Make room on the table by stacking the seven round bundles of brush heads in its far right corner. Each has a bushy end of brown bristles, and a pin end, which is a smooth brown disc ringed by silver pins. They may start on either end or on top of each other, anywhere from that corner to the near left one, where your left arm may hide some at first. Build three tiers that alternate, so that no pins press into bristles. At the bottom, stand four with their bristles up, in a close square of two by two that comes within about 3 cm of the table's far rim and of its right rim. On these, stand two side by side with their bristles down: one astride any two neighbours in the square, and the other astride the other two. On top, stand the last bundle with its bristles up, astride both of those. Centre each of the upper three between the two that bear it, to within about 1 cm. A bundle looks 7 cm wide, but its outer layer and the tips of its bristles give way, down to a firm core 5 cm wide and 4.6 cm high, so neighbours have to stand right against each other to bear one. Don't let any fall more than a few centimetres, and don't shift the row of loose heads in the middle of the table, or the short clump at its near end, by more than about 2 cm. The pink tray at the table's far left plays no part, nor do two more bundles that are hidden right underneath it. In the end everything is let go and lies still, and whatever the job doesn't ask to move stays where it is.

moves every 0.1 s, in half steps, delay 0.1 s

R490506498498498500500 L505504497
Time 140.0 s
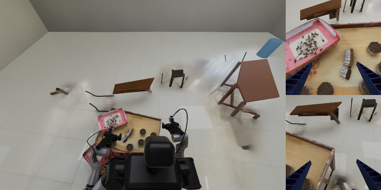C552 R571777377484559579598502518104e585771272 L440779348520560577597501474104e423750232

R480512497496496499500 L508508494498504501500
R458524494493494496500e524496503 L520520486496508501500
R445532491491492496500e529494507 L525528481495510503500
R439536490491488496495 L530534478493512503500
R438536492491490496495 L532534477493514503500
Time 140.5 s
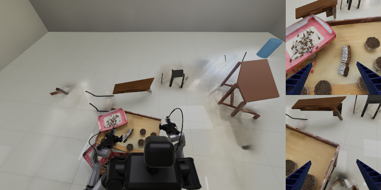C552 R561783375481564574597500524102e588771274 L445784345524563574594502467104e423749230

R436536491491490496495e514494520 L533536475493514503494
R435536489490490498500e525492524 L533538475493512503494
R441536490491488494500 L530536476493512503494
R440536492491488496500 L530536476493512503500
R439536490491490496500e503492531 L530536476493514503500
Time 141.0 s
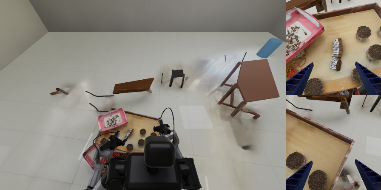C552 R545793372477571567595500533097e588770279 L453793339531568567590503456096e424749229

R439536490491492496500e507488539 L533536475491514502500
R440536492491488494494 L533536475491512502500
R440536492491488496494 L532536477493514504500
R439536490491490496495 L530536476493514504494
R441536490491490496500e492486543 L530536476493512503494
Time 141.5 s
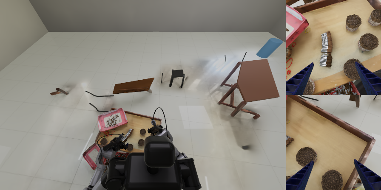C552 R530802370475577558591499541091e585768286 L461802333537573558583502445094e424749229

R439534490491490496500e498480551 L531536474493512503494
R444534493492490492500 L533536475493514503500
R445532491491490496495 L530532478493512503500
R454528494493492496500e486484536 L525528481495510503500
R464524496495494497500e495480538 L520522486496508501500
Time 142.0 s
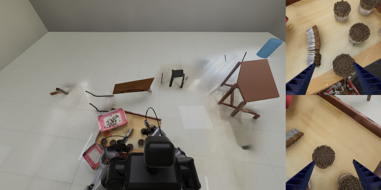C552 R515811367473583549588500548086e580766294 L469811327540577550577502436088e424750230

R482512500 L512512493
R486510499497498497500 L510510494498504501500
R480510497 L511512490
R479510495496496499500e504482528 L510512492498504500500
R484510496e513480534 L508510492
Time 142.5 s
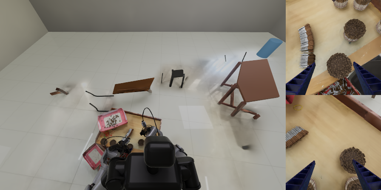C552 R509814366473585545586501550086e578763300 L472814325542578547574501433088e425751231

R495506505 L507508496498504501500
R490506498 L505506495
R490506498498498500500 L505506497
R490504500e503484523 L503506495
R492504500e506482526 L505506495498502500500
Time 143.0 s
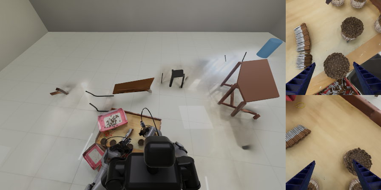C552 R507816366473585544586501551086e579760304 L473815324542579545573500432088e425752232

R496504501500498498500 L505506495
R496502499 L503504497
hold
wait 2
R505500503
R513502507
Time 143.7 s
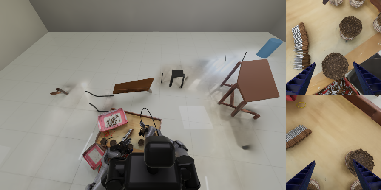C552 R507816366473586544585500552086e581758306 L473816324543579544572500431088e425752232

R531502515
R545502521e537488509
R548504521e539486509
R539500519
R530500513
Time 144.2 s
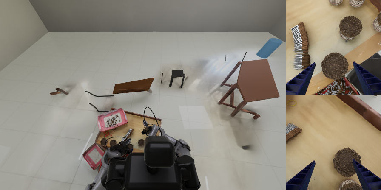C552 R516817370473586544585500552086e587756307 L473816324543579544572500431088e425752232

R519500508
R515502506
R517500508
R519500508
R515500506
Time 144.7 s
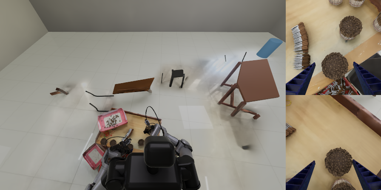C552 R521817373473585544585500552086e591756307 L473816324543579544572500431088e425752232

R514502503
R513502505
R511500505
R513500505
R510502502
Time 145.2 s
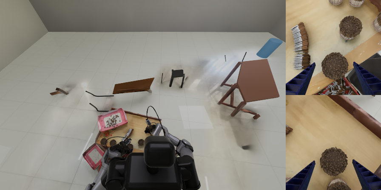C552 R523817374473585544585500552086e592755307 L473816324543579544572500431088e425752232

R504502501
hold
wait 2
R502510500
R500520500
R497538497
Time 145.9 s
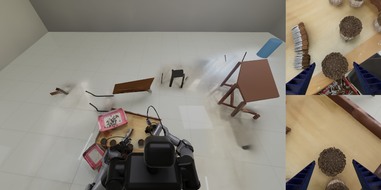C552 R524819374473585545586500552086e592756306 L473816324543579544572500431088e425752232

R493554496
R497554495499500498488
R499546496499500498488
R499526496498500500468
R501510496498500500473
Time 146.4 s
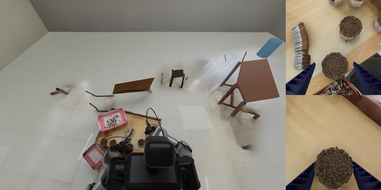C552 R523830374473586544586500552061e590758305 L473816324543579544572500431088e425752232

R500502500500500500476
R500500500500500500487
R500500500500500500489
R498502500500500500489
R500484500500500500489
R500468500
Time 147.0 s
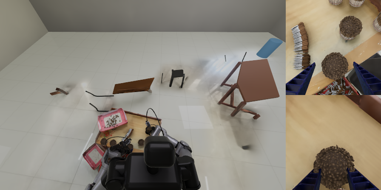C552 R523830373474586543585500552048e589758305 L473816324543579544572500431088e425752232

R505458515502506500490
R508458528502514500490
R514472538502518500490
R511484540501518502490
R515494534500518500490
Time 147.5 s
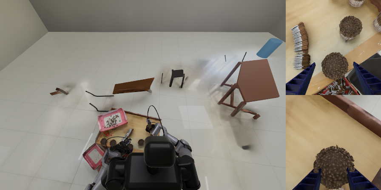C552 R525823379478586546591500542048e589756308 L473816324543579544572500431088e425752232

R510496521500510500490
R507496516500506500490
R508496518500508500490
R506494520502510500490
R505496515502508500490
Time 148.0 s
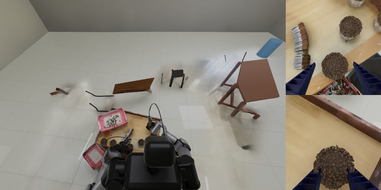C552 R528822384483586548594500534048e586755309 L473816324543579544572500431088e425752232

R503496513500506500490
R505494513500506500490
R503494513502506500490
R505496513502506500490
R502496509e501488513
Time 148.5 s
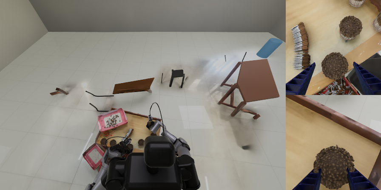C552 R529822386485586549596500529048e585754310 L473816324543579544572500431088e425752232

R501496506e504488511
R501498504
hold
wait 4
R504500507
R507502516
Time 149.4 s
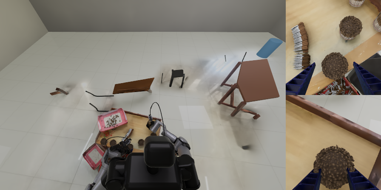C552 R529822387485586549596500528048e585752312 L473816324543579544572500431088e425752232

R515504532
R520504546
R523506552
R523506552
R518520537
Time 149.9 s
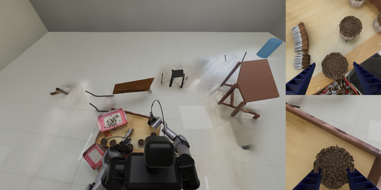C552 R534823399485586549596500529048e582749315 L473816324543579544572500431088e425752232

R511534523
R503534507
R502524500
R499514498500500500509
R499506498
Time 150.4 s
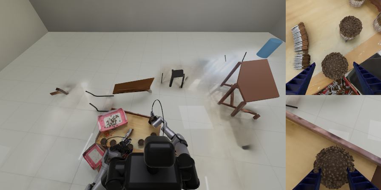C552 R535829402485585550596500528048e579748317 L473816324543579544572500431088e425752232

R499504498498500500514e503492507
R500504498498500500514e502490509
R504486499500500498507
R502476492
R501450486
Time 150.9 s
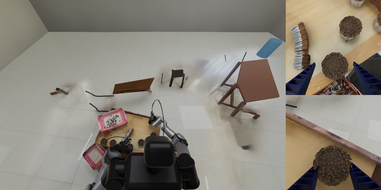C552 R536827401486586549596500528061e582747318 L473816324543579544572500431088e425752232

R505432479
R507428479501494502500
R509436478500490502500
R523450479498486500505
R529458480498482500505
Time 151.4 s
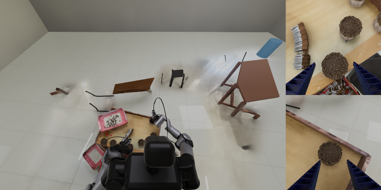C552 R540810397483585549594499534063e594744317 L473816324543579544572500431088e425752232

R543474481498478500507
R547480482498474501505
R555486482496474501507
R555486484498474500505
R551490485498476500507
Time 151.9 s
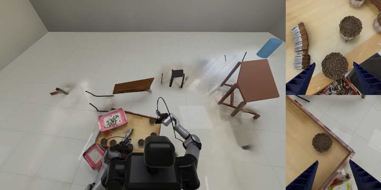C552 R554803393473586543584499555074e608740313 L473816324543579544572500431088e425752232

R540492487496480501505
R533494489496486501500
R520500492498492501500e512500491
R514502491498494501505e508502492
R515502489496492501505
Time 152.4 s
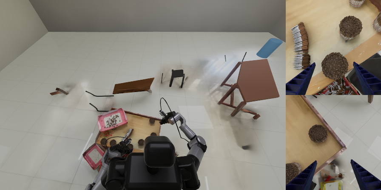C552 R561801392467586539575499566080e615737311 L473816324543579544572500431088e425752232

R518500492496492501500
R514500493498496501500
R510502492498496500500
R506502491498494501500
R506500491
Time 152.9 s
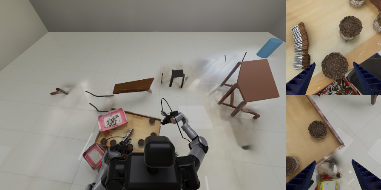C552 R565800391465586536570499571082e617736309 L473816324543579544572500431088e425752232

R510502492496498501500
R506502493496496499500
R503502497
R499502496
R497502495
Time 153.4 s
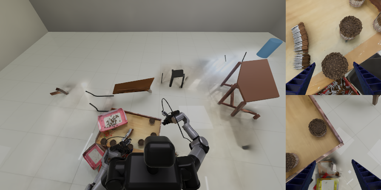C552 R567799391465587535569499572082e618735309 L473816324543579544572500431088e425752232

R497502495
R497504495
R497504495
R499502498
hold
hold
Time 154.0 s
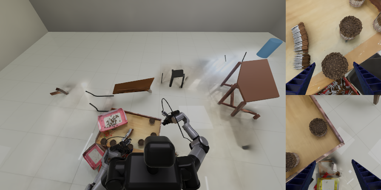C552 R567800390464587534569500572082e618735309 L473816324543579544572500431088e425752232

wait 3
L500510500
L500522500
L501544496
L501558496
L501556494500500500486
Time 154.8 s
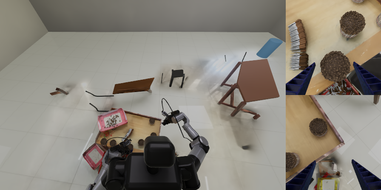C552 R567800390464587534569500572082e618735309 L473824323543579544572500431088e427753232

L502546499500500500486
L502526499498500500466
L502508500500500500472
L501502502500500500474
L502502500500500500486
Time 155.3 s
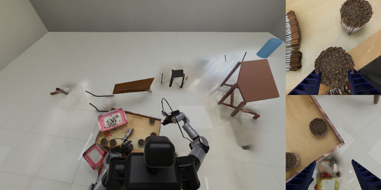C552 R567800390464587534569500572082e618735309 L473830323542579545572501431050e428755232

L502502499500500500488
L500502498500500500488
L502478499498500500488
L502456500
L515446526504498501490
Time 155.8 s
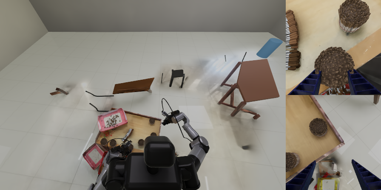C552 R567800390464587534569500572082e618735309 L474826323543580543572499431050e429756233

L530454538504496501490
L544458549504496499490
L546464552502494499490
L547466552502494499490
L549466553502496499490
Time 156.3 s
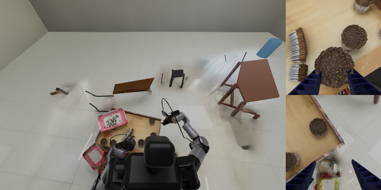C552 R567800390464587534569500572082e618735309 L483817333539580546576500435050e434762242

L549468553502496499490
L547468552502494499490
L546470548502494499490
L548468550502494499490
L546474550502494500490
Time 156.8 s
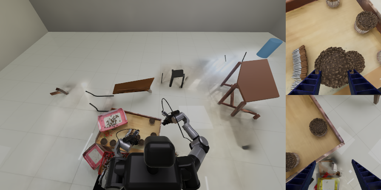C552 R567800390464587534569500572082e618735309 L495810346537579549580500440050e443769257

L546478550502496500490
L546486548500496498490e513502567
L546490550500494498490e507496567
L542500549501494502490
L544504547502494500490
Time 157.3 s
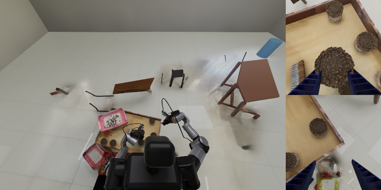C552 R567800390464587534569500572082e618735309 L506808358533579551583500445050e450771273

L545512545e516492553
L543516547500496500490e507488557
L537522544501494502490
L535520537
L529518525500498498490e502488537
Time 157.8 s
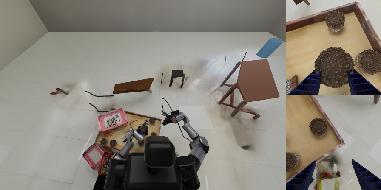C552 R567800390464587534569500572082e618735309 L516813369531579553586501449050e455769284

L512508517e482484533
L509506514
L515508516500498500490
L515506516
L511504513e490486526
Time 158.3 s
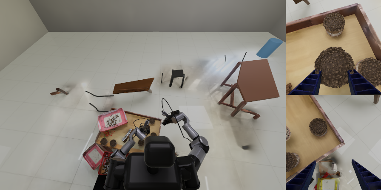C552 R567800390464587534569500572082e618735309 L520816373530579553587500450050e456767290

L510504511e483484529
L506502510
L508502508502498500490
L508502510
L511502507e493488521
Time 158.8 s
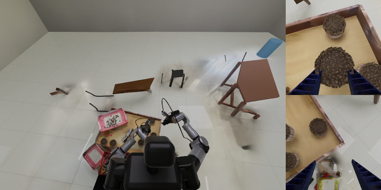C552 R567800390464587534569500572082e618735309 L522817375529579554587501451050e455765294

L506500508e486486524
L503498507
L501498502
hold
hold
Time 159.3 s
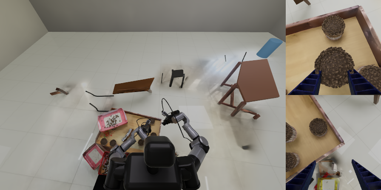C552 R567800390464587534569500572082e618735309 L522817376529579554587501451050e455764297

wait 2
L506502508
L511506513
L521514523
L530522532
L533526536e530476540
L530526538e531472544
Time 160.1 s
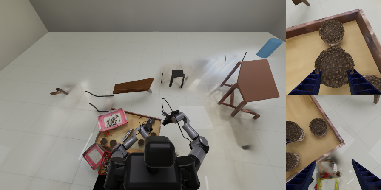C552 R567800390464587534569500572082e618735309 L529822382530579554588499452050e461762300

L522530536
L524534528
L513530513
L503522503e503488515
L498514500498500500508e492486517
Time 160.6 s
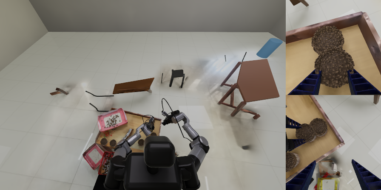C552 R567800390464587534569500572082e618735309 L533829388530579554588499452050e467758306

L495504503
L498500501502500500514
L500500500502500500512
L497486495500500500511e485490511
L496472491500500500505e474486515
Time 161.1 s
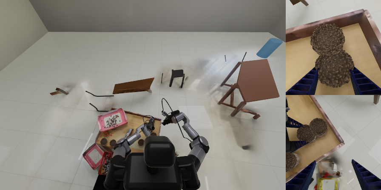C552 R567800390464587534569500572082e618735309 L532829387530579553588499452063e465756308

L493448488501502502512
L492436480500500500510
L495444487500500498505
L486452482500498498507
L475448476500494500507
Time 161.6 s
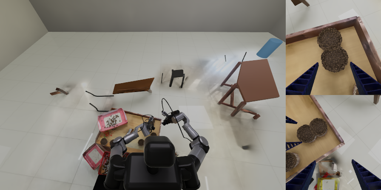C552 R567800390464587534569500572082e618735309 L529816383529579553588500453077e456754309

L465456473500492500507
L459468474499490498500
L447488473496486499500
L443496472496484499500
L438502473498482500500
